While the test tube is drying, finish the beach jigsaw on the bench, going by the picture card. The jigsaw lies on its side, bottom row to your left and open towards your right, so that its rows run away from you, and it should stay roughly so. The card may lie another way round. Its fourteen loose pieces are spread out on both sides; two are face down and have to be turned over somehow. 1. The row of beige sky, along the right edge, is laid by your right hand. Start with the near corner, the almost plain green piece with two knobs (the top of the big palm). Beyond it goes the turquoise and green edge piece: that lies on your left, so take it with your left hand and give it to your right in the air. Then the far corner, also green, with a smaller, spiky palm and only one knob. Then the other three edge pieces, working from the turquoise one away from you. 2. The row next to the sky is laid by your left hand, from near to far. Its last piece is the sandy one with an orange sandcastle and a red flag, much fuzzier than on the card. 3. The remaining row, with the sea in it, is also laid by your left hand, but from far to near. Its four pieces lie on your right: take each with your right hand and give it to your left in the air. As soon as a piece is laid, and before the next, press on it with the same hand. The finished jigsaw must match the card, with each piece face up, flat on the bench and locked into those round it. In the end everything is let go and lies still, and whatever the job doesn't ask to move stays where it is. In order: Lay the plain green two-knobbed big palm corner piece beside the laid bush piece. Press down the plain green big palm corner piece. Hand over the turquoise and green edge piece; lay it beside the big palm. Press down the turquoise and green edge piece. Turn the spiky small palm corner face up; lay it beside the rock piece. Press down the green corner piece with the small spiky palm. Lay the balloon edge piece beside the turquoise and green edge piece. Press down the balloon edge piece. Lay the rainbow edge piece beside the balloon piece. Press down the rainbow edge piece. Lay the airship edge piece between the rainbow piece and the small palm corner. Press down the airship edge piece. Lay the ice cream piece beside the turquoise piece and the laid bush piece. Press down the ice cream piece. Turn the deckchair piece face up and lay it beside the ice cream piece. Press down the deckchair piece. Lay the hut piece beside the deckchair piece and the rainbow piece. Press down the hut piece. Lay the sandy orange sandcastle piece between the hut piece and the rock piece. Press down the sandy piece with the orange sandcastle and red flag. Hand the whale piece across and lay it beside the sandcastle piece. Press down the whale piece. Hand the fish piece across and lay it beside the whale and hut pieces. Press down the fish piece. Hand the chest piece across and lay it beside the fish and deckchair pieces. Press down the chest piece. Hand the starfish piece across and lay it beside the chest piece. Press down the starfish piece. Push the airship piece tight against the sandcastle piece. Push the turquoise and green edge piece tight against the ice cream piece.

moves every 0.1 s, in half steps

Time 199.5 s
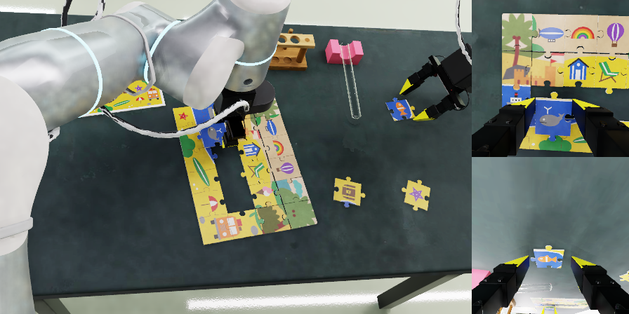C560 R632709411452587487527500404066e667596309 L523709382500600499526499404052e453587297

hold
L507502509
L512504513
L518510518
L520516519
L514518513
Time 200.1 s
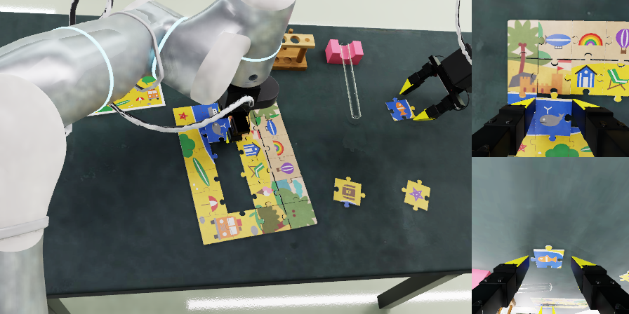C560 R632709411452587487527500404066e667596309 L525711386500600500526500403052e456590299

L507516504
L502512499
L502506499
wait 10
L498500501
hold
hold
hold
hold
hold
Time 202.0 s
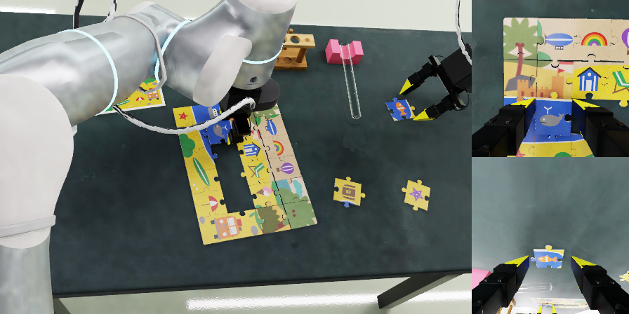C560 R632709411452587487527500404066e667596309 L526712386500600500526500403052e456591300

L500500500502500499514
hold
L497500497500500500496
L496500499500500500488
L498500501500500500493
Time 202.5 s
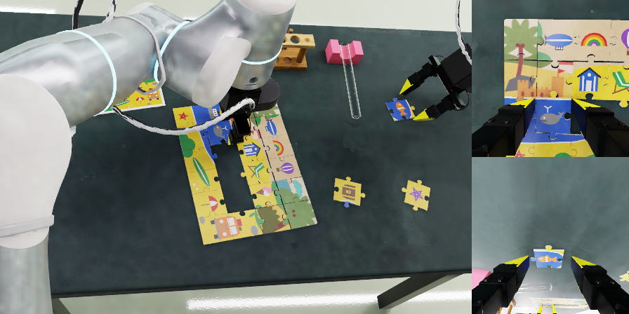C560 R632709411452587487527500404066e667596309 L526712386501600500526500403054e456591300

hold
hold
hold
L500496500500500500506
L500490500500500500506
L500492500
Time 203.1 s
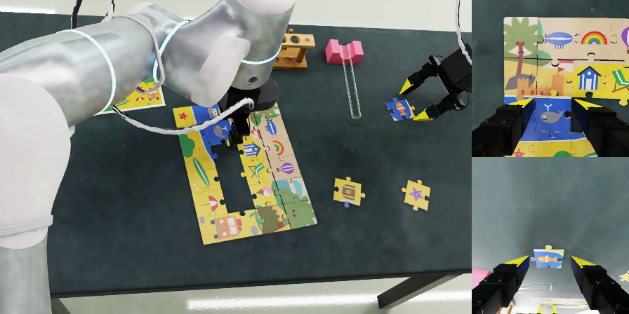C560 R632709411452587487527500404066e667596309 L525712386500600500526500403058e456591299

L502494501
L504494501
L504496501
L504496501
L504496499
L504496499
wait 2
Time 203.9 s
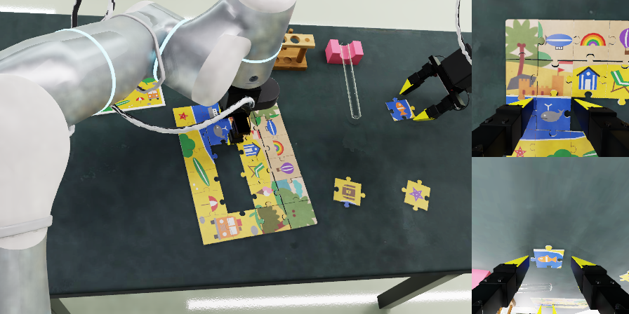C560 R632709411452587487527500404066e667596309 L526711386500600500526500403058e456590299

hold
hold
L498500499500500500460
L495500497500500500460
L491500496500500500471
L488500495500500500491
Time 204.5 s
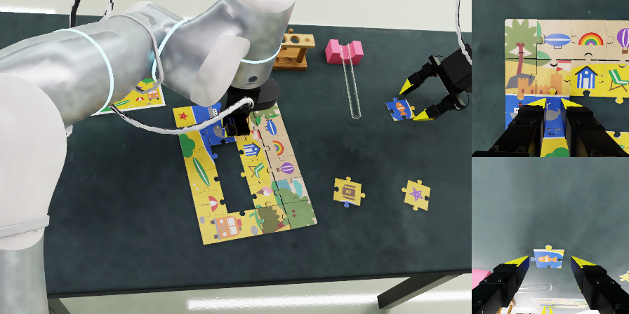C560 R632709411452587487527500404066e667596309 L525711386501600500526500403018e455590299

L488504495
L491508496
L491512496
L491514496
L491516496
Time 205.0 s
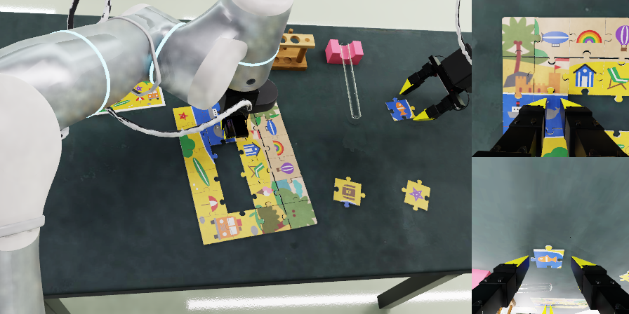C560 R632709411452587487527500404066e667596309 L525712385501600500525500403017e454590299

L491516496
L493514496
L493512496
L493512496
L493512496
L493510496
L493510496
L493510496
L493510498
L493510498
L493510496
L493510496
L493510498
L493512496
L493512496
L493514496
L493514496
L492514494
L492514494
L492514494
L492514494
L492514494
L492514494
L492514494
L492514494
L492514494
L492514494
L493508498
L494502500
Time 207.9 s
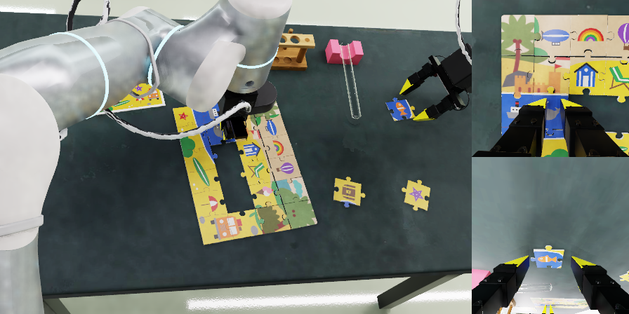C560 R632709411452587487527500404066e667596309 L524712385501600501526500403017e454590299

L494504500
L496504499
L496504499
L496506499
L496506499
L496504501
L496504501
L498504501
L498504499
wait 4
L496502501
L496500499
L496500499
L496502499
L496502499
L496502499
L496502499
L496502499
L496502499
L496502499
L496502499
L496502499
L496502499
L494502500
L494502500
L492502500
L494502500
L494502500
L494502500
L494502500
L494502500
L496502499
L496502499
L494502500
L494500500
L494502500
L494502500
L494502500
L494502500
L494502500
L494502500
L494502500
L494502500
L494502500
L494502500
L494502500
L495494504
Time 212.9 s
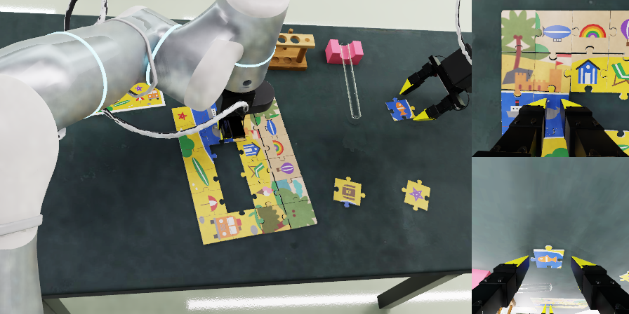C560 R632709411452587487527500404066e667596309 L523713385501600500525500403017e454590299

L496486507
L498484507500500500540
L500484506502500499540
L501488504502500499527
L503490503502500499507
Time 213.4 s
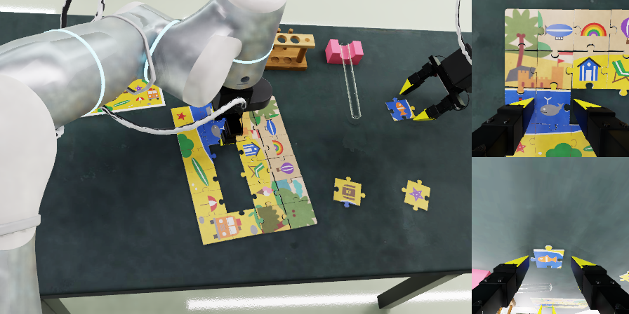C560 R632709411452587487527500404066e667596309 L522712386500600500526500403056e454590299

L505490503
L505490503
L502492501
L502496501
hold
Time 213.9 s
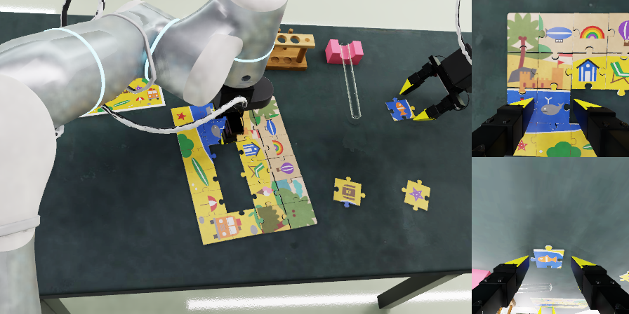C560 R632709411452587487527500404066e667596309 L522711386500600500525500403056e454589298

hold
hold
L498500501498500501460
L496500501498500501460
L496502501500500500473
L494504500500500500493
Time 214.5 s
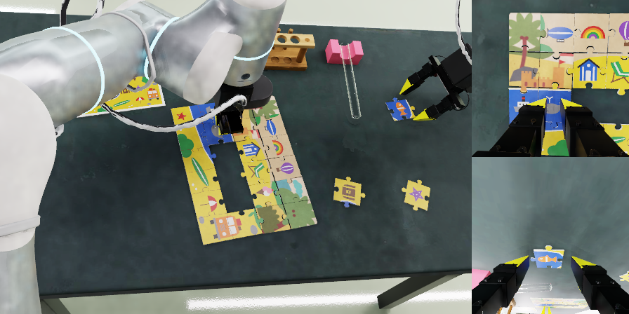C560 R632709411452587487527500404066e667596309 L522710386500600500526500403017e454589298

L493508496
L493512496
L493514496
L493514496
L493514496
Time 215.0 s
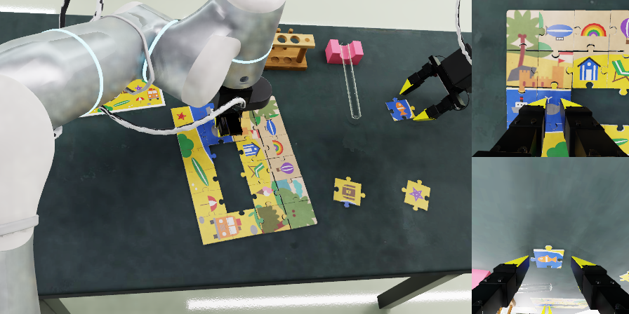C560 R632709411452587487527500404066e667596309 L522711386501600500525500403017e453590298

L494512495
L494512495
L495510497
L495508497
L495508497
L497508497
L497506497
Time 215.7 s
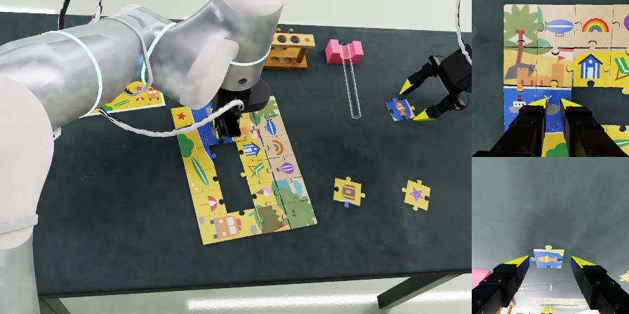C560 R632709411452587487527500404066e667596309 L521713385500600500526500403017e453590298

L499504498
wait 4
L499504498
L499506496
L499506496
L499504496
L497504497
L497504497
L499504496
L499504496
L497504497
L497504497
L499504496
L499504496
R499506502500500500489 L498498501
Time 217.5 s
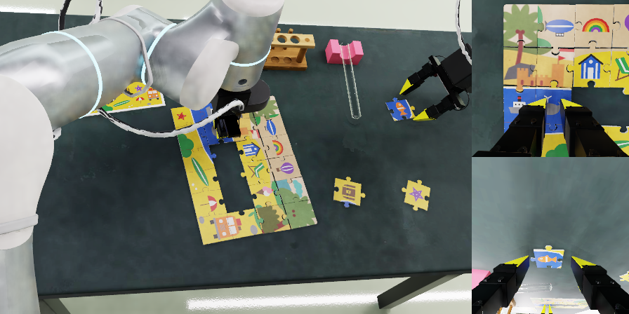C560 R632709411452587487527500404064e667596310 L521713385500600500526500403017e453590298

R497512505498500501489 L499492504
R497512503499500502493 L502490506
R499510502 L504484505
R500506500 L505480503
R498504501 L506476505
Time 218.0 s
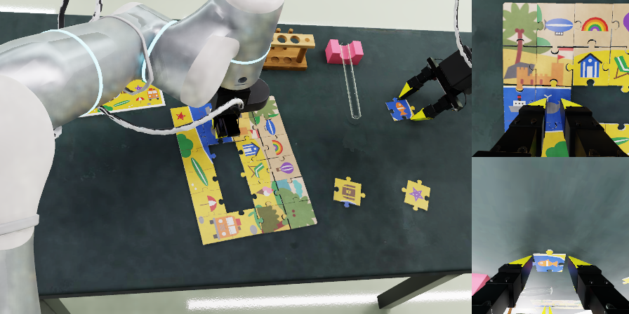C560 R632711411452586486527499404056e667598311 L521712385500600499526499403017e453590298

R496504501 L504474505
R498504501 L504474505
L506478505
L506480505
L506480505
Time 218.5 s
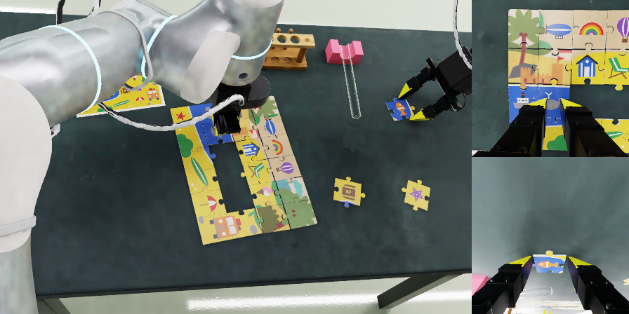C560 R632711411451586486527499404056e667598311 L520710385499600499526499403017e453588298

L506478505
R498502501 L506478505
L506478505
L506478505
L506478505
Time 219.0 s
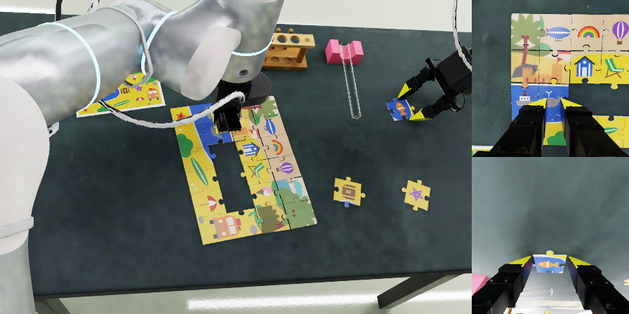C560 R631712411451586486527500404056e667598311 L520708385499600499526499403017e453588297

L506478505
L506478505
L506478505
L506478505
L506482505
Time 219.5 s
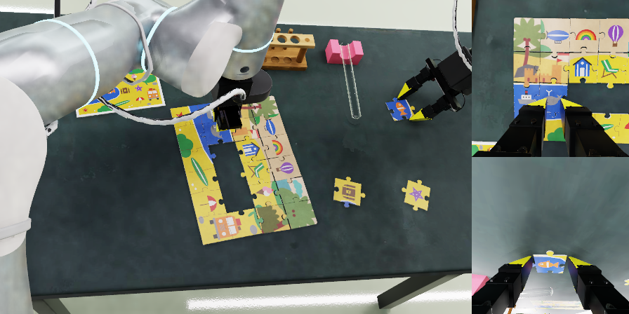C560 R631712411451586486527500404056e667598311 L520706385499600499526499403017e453587296

L506486505
L506488505
L506488505
L505490503
L502494501
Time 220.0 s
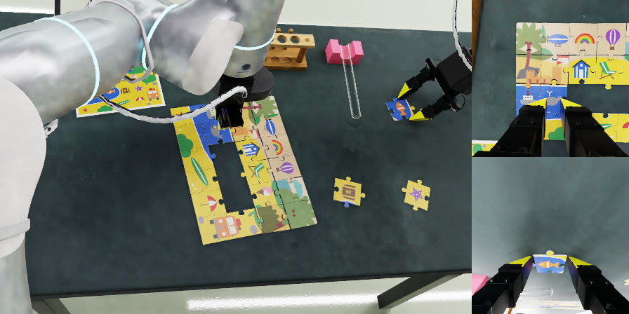C560 R631712411451586486527500404056e667598311 L521704386500600500526500403017e453586296

hold
hold
hold
R500502500500500500489
R500502500500500500489
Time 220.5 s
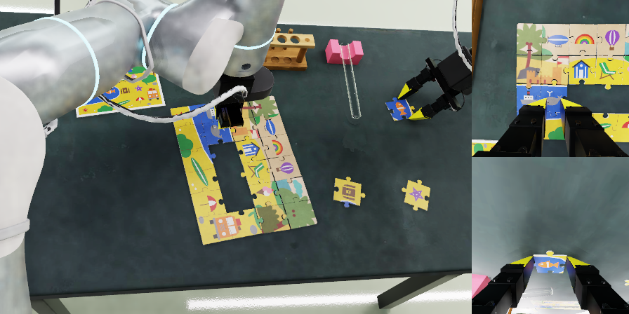C560 R631712411451586486527500404051e667598311 L521704386500600500526500403017e453586296

R500502500499500498494
R500502500499500498494
R499500498500500500494
R502500499500500500504
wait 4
R501492502 L505498496500486500500
R500484506 L510496493500470500500
R500472506 L521492488500444500500
R500462506 L532492480498422501500
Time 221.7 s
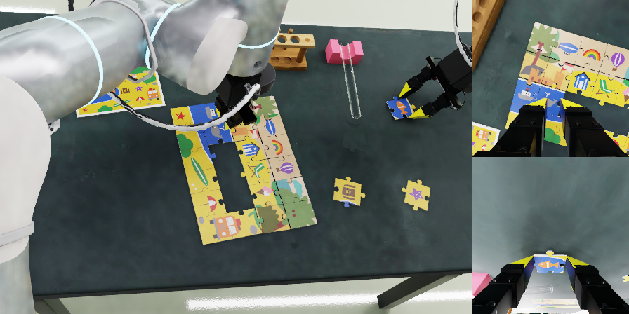C560 R631709411451586485527499404050e667597310 L524702384501600499558499418017e455584295

R486462494 L538492474499416502500
R474468482 L542492471501412504500
R438468451500496500500 L542492471501410504540
R411462430500494500500 L541490469499410502540
R387464412500492500500 L541490469499410502537
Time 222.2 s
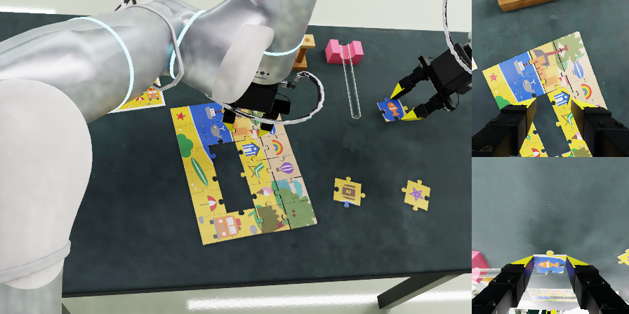C560 R619703403452587486527500404050e666587305 L534699378502600499600498495055e463578291

R379472406500492500500 L540492472501410504518
R377480398498492501500 L542492471501410504507
R379484397498492501500 L541492469499410502500
R380484401501492502500 L541492469499410502500
R379484404501490502500 L539492470499412504500
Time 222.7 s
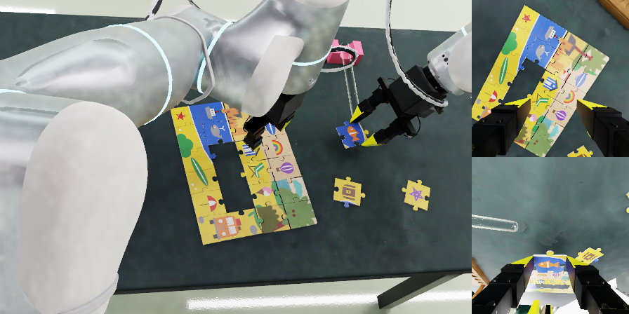C560 R591700381453587484531500405050e661575297 L544696372502600499565499576067e474572286

R391486419498492501500 L541492468499412504500
R407488437 L541492469501410504500
R438494464 L541494469502412506500
R462498478 L541494469500412506500
R483498492 L546496478501430504500
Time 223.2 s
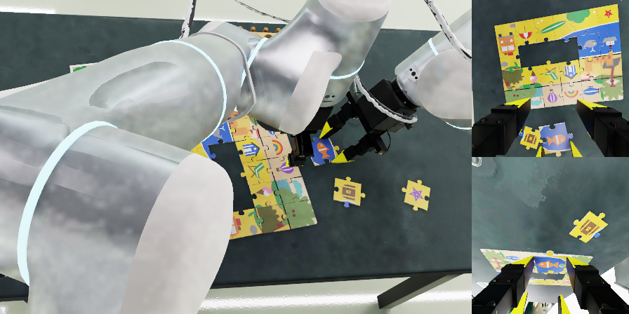C560 R576698371453587483534499406050e655571294 L555693366501600499483501599067e487567279

R493498496 L549500488501450504500
R496498499 L552508500501474504500
R496498499 L556512513501494504500
R496498499 L546514514
R496498499 L532512511
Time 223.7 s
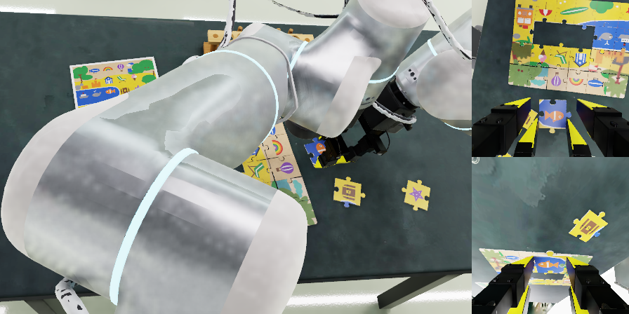C560 R575698370453587483534499406050e655571294 L566693367500600500466500594067e498570278

L516510504
L505508503
L498506501
L498506501
L498506501
L498506501
L498504501
